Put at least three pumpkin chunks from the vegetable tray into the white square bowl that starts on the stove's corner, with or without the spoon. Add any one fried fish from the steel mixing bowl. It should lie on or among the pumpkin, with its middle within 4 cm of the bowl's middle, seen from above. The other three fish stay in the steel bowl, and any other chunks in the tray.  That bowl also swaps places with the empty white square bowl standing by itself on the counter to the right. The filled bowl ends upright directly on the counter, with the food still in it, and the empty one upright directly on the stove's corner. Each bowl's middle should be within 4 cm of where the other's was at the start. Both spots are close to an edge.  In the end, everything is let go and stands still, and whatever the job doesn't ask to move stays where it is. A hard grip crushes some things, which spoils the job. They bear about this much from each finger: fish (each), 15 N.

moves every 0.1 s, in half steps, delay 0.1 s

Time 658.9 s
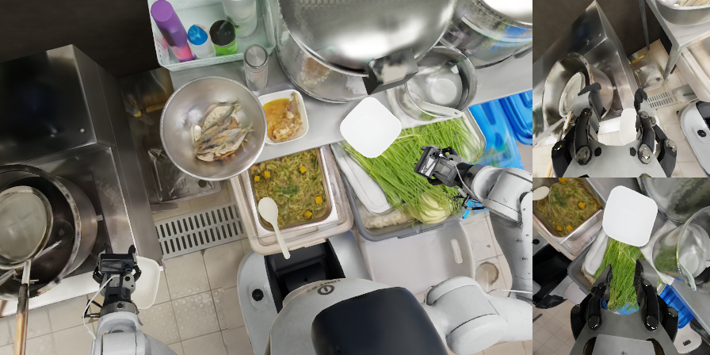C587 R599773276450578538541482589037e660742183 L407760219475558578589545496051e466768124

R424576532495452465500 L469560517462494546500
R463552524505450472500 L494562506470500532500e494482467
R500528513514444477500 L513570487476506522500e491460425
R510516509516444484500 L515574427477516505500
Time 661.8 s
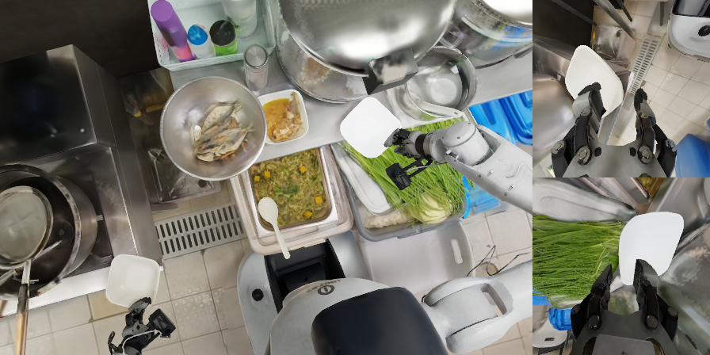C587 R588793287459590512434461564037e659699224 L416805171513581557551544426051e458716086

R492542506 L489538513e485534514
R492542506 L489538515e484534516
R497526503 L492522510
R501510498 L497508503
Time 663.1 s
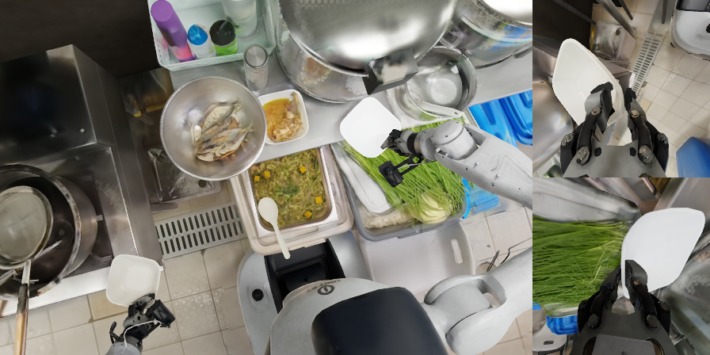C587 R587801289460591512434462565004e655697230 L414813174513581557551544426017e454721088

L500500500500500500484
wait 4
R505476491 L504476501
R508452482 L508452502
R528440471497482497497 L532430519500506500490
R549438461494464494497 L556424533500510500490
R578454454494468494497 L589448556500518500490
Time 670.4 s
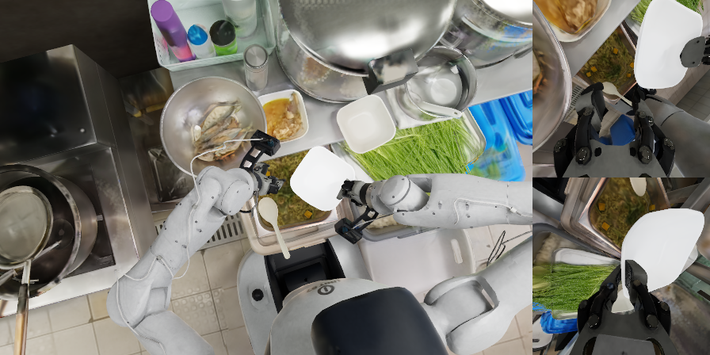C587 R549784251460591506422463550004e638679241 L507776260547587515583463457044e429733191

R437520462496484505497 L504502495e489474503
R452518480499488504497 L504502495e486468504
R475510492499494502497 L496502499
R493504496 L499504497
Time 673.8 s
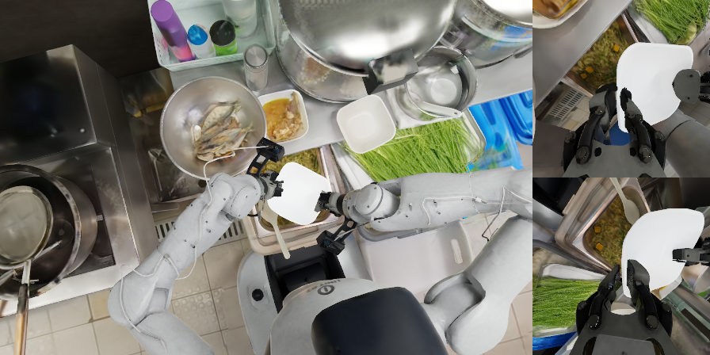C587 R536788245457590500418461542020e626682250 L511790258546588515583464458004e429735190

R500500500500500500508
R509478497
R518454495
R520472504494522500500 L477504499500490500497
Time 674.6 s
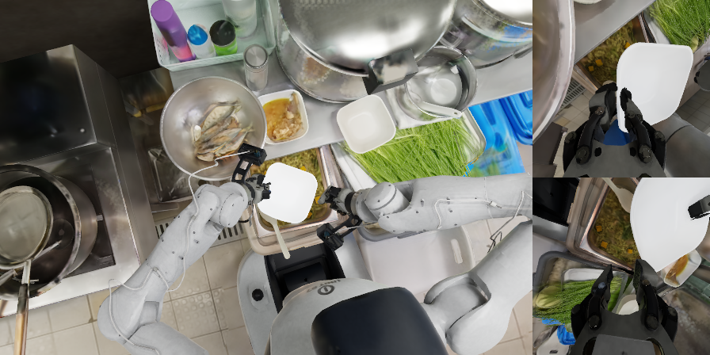C587 R542787247457590505436465569036e632684247 L500791255543587524589464474004e423733179

R527566488478560497500e510562516 L407506406500450500497
R513598487485540474500e428562554 L406506395500450500497
R498628493493520451500 L406506395500450500497
R481632494497506453500 L403510399497450501497e488396370
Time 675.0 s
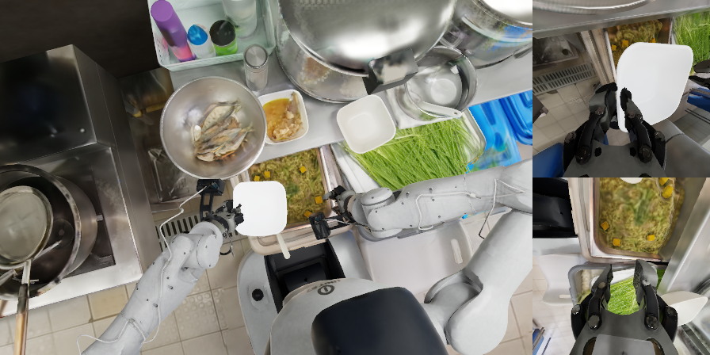C587 R547804247472596509462480590036e625695253 L480792239532587539592463508004e413723152

R478626495497504463500 L400514402497450501497e498372396
R485600499498502480500 L390522411497450501497
R489576501e434534503 L381530419497452503497
R497540501e452500499 L384526418497452503497
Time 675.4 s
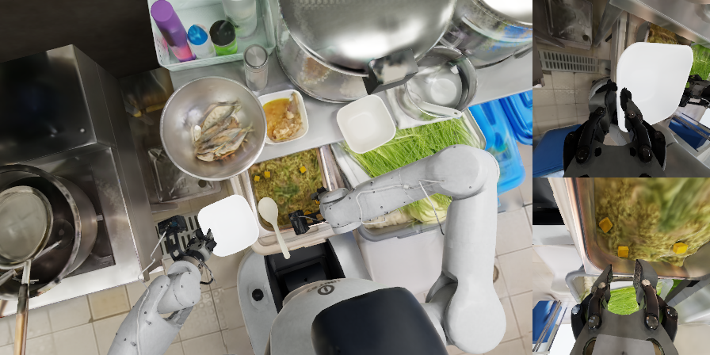C587 R544825246493599508461490592036e601707261 L461794224519586548585461537004e412702133

R503512503 L388520411496452501497e528386490
R501500504 L393512402496450501497e534392500
L394508398496450501497
Re472476497 L400498394496444501497
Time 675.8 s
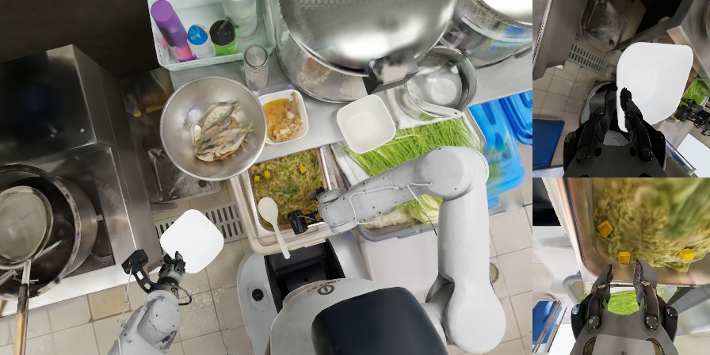C587 R543830246493599508461490591036e594707261 L436797207499586551563461567004e419678129

Re465472497 L401492392497442501497
R502498507 L403492399498442499497
L397496403498442499497
L401518423499454502497
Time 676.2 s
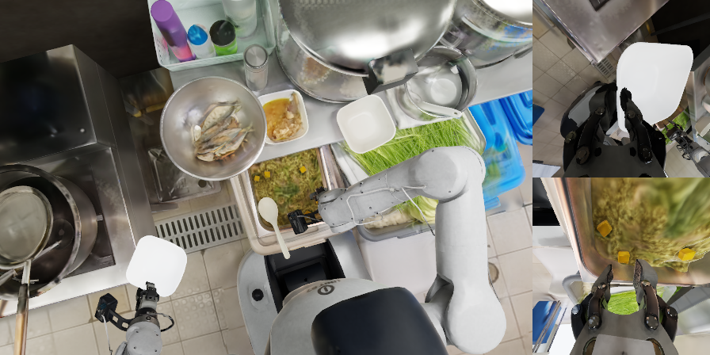C587 R543830247493599508461490591036e591704260 L415796186480587545529462588004e425667127

Re470478494 L410542441499466502497e479528508
Re466474493 L440556470498482499497e467546512
R501498504 L465560486
L485546499
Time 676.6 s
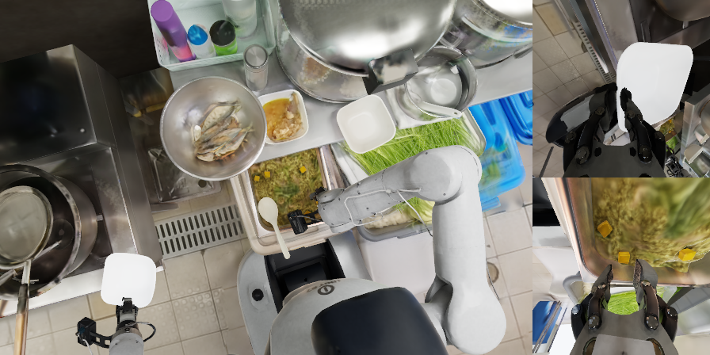C587 R543830246493599508461490592036e588702260 L399804177470587539511462592004e423671128

L492534499
Re475484494 L496528499
Re473482493 L501528498
L501516498
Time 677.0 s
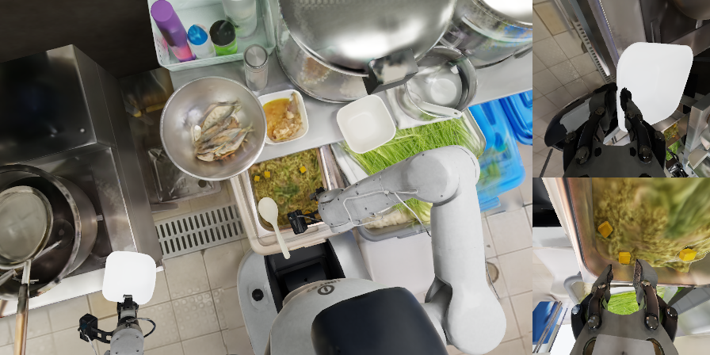C587 R543830246493599508461490592036e586701260 L398811177470587539511462592004e419678128

L501506498
hold
hold
hold
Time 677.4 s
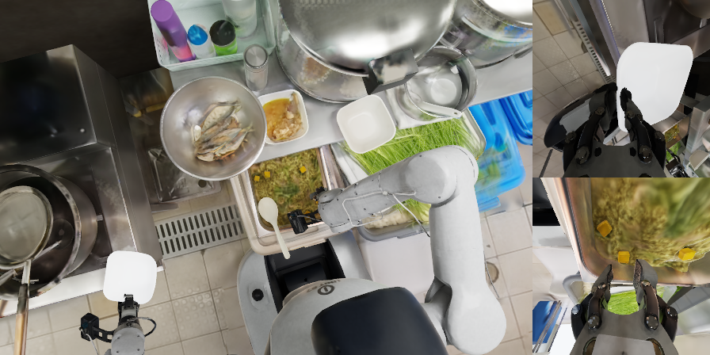C587 R543830246493599508461490592036e585700259 L398812177470587539510462592004e418680128

hold
hold
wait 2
R499514502
R499528504501502503500
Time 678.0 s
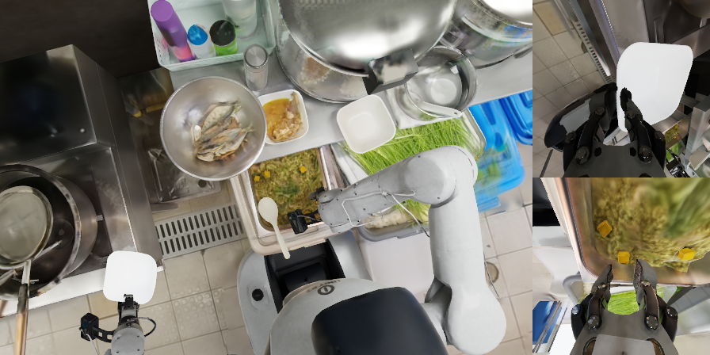C587 R543830247493599508461490592036e584700259 L398812177470587539511462592004e418680129

R499530504
R500526500e476514496
R497524501e472510495
R499524504
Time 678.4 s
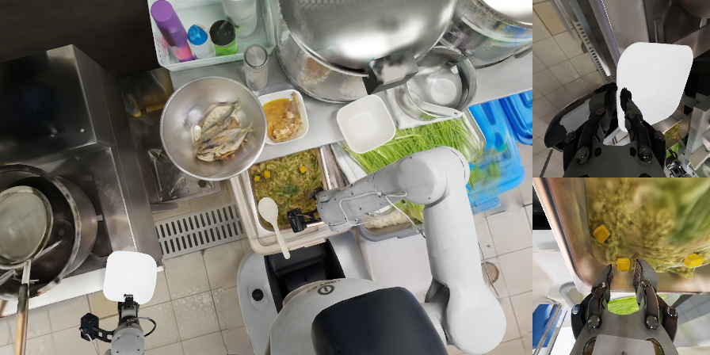C587 R543835247492599508462489592036e582703259 L398812177470587539511462592004e418680129

R499516502
R500506500
hold
hold
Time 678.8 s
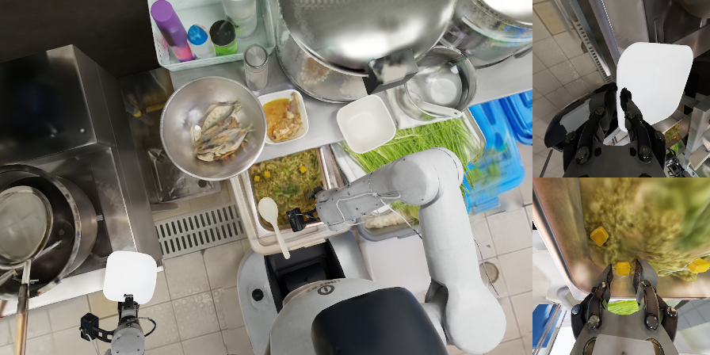C587 R543837247492599508462489592036e580705259 L398812177470587539511462592004e418680129

R500502500500500500473
R500502500500500500473
R500500500500500500483
R500500500500500500489
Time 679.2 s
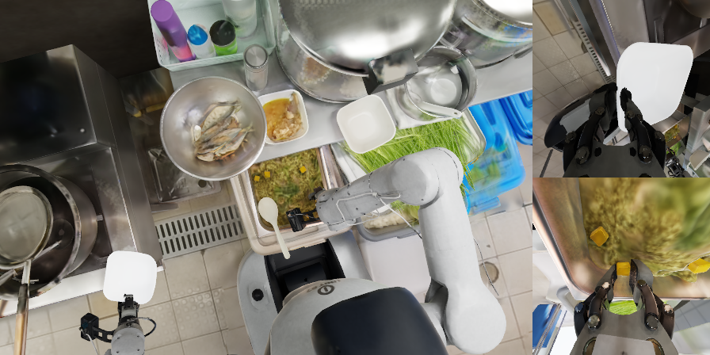C587 R543838247492599508462489592022e580705259 L398812177470587539511462592004e418680129

R500500500500500500489
R500500500500500500489
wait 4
R503478499 L500500500500500500529
R503456497 L500500500500500500529
R510426508 L499500502502500501522
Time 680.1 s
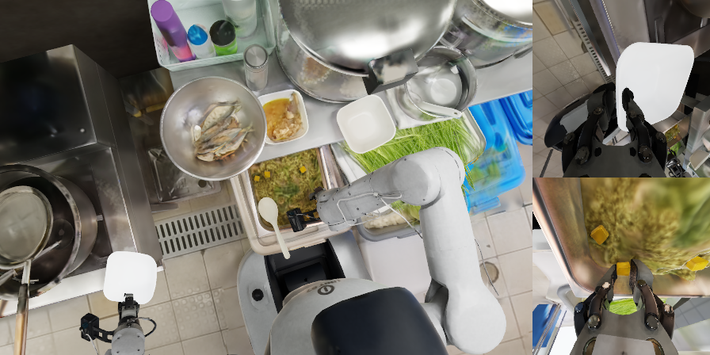C587 R543835247492599509462489592022e581702258 L398812176470587539511462592019e418680129

R517406520 L499500502502500501506
R526396549497502501490 L499476491
R533394566495502503490 L495452482
R536394581497504503490 L499422485497504503500
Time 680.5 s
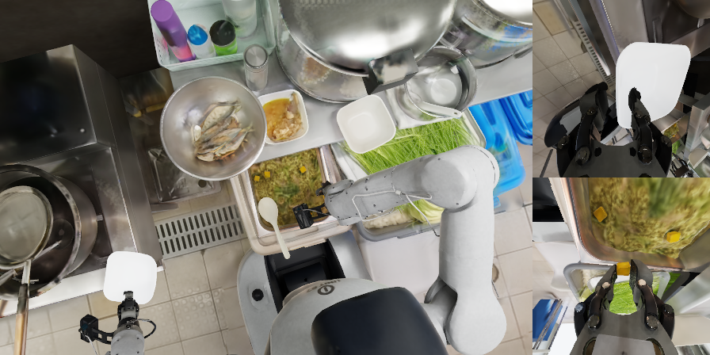C587 R547817252492600506462492592022e590687257 L398809175470587540511462592032e420677128

R539394580497504503490 L504404495496506505500
R543404586497504503490e589448466 L510430533489526515500
R547412595497504503490e586466469 L517464564481546527500
R558434605503502503490 L529492598478554529500
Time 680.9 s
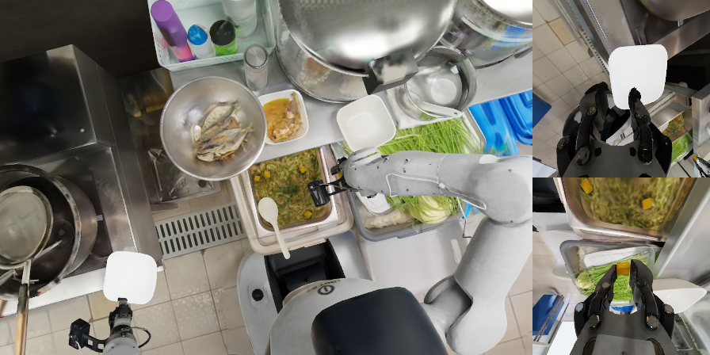C587 R556798267491600501462496593021e607673251 L399796176468588536526471592032e426665129

R564450614511498504490 L535506612478554529500
R571474610513498504490 L544510624483556526500
R573488610513496504490 L550510624484556524500e454574531
R568516596510498503490e548544507 L561510629499550515500e458578524
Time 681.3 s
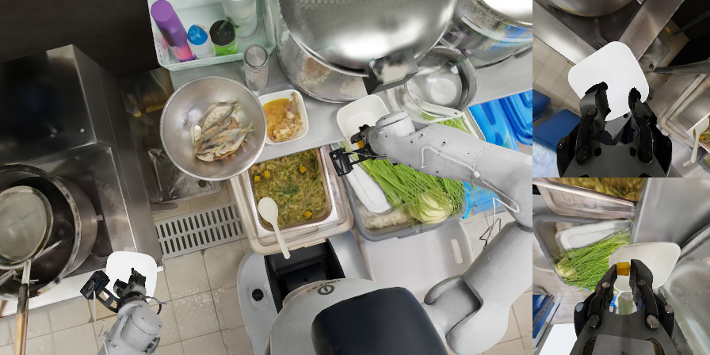C587 R569789289489599507459489591021e619673247 L405797197463586535564497577032e420673133

R557536582508500502490e535556516 L570510634515548505500
R532556544 L572510627518546502500
R511562518 L573508625518546502500
R499558502 L570504615518542502500
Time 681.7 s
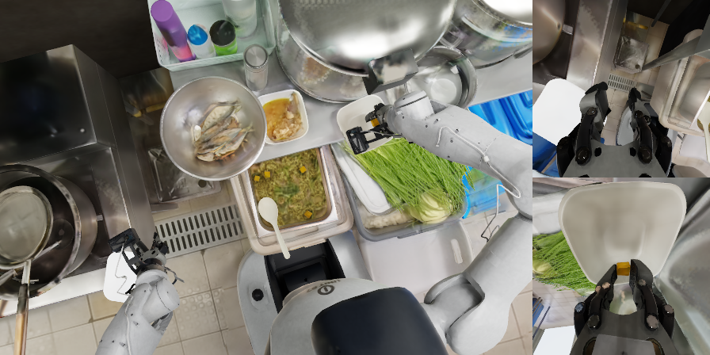C587 R579797303487599512459484590021e624681250 L419799223474581553588497548032e413692135

R500548500 L563504605516536501500
R498526499 L547502581513526498500
R499510497 L533498566511518497500
L513496536506510500500
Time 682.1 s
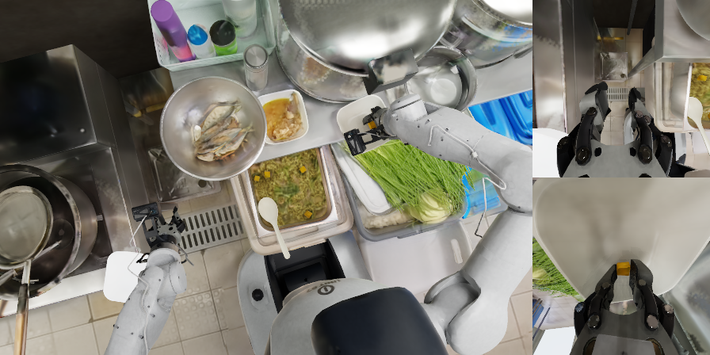C587 R579805303488599511459485590021e622686253 L431800241487575565597495525032e414715133

L506498513
hold
hold
hold
R500500500500498500516
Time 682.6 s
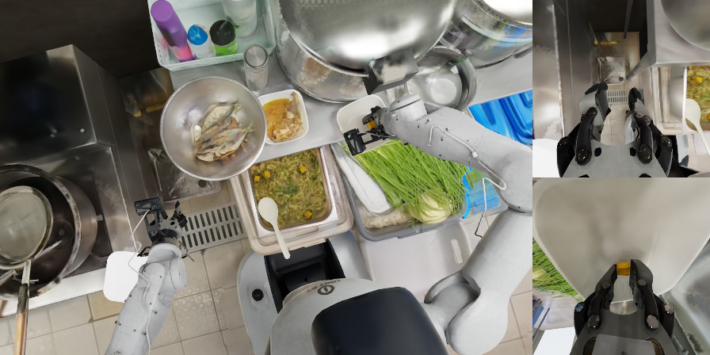C587 R579805303487599511459484590021e622686253 L432800244489574566597494522032e414719133

R500498500500498500516
R500498500500500500512
hold
R499476497
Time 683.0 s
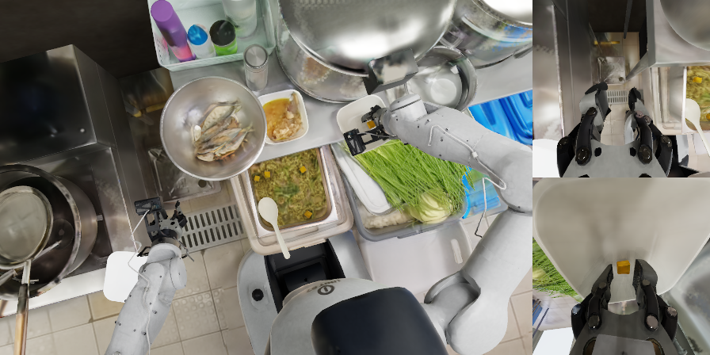C587 R579805303487599511458484590035e622686252 L432800244489574567597494522032e414719133

R497452495
R482426479500500500500
R468414462497502497500
R437430435493502489500
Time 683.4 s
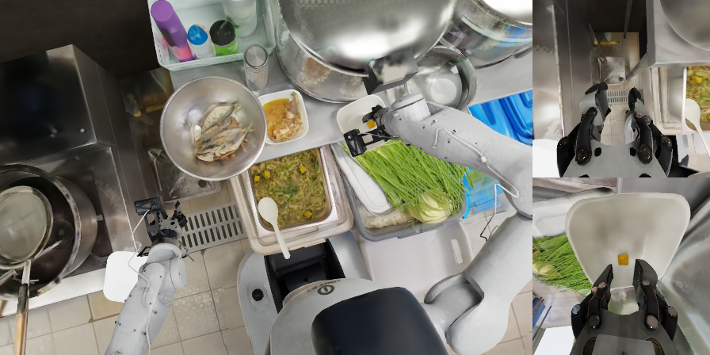C587 R577797302488599511459485590035e624681250 L432800244489574567597494522032e414719133

R413452419490500484500
R399490410490496484500e422482514
R398518418494496487500e417506523
R400558427497494497500
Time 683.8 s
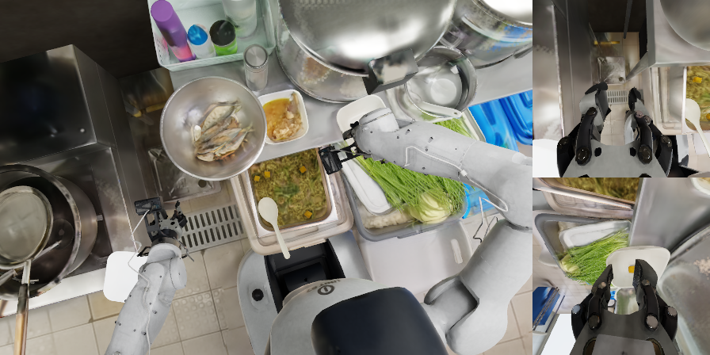C587 R559787285498600505460495592035e611673250 L432800244489574567597494522032e414719133

R405584444503490505500
R413600450502490507500
R413604457502490507500
R428604468503492505500e439590526
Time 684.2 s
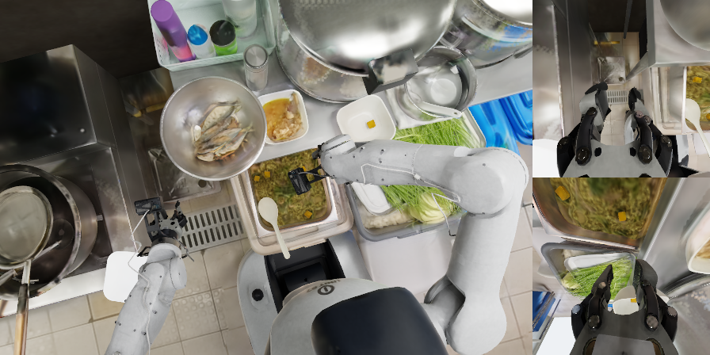C587 R540803275494600507456491589035e596682256 L432800244489574567597494522032e414719133

R445604476501494504500e450594519
R470588488
R485572495
R497538501
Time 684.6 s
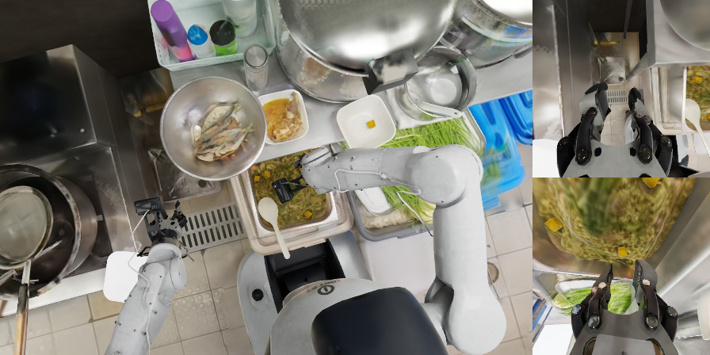C587 R530822271491599507453489588035e586697259 L432800244489574567597494522032e414719133

R502514501
hold
hold
hold
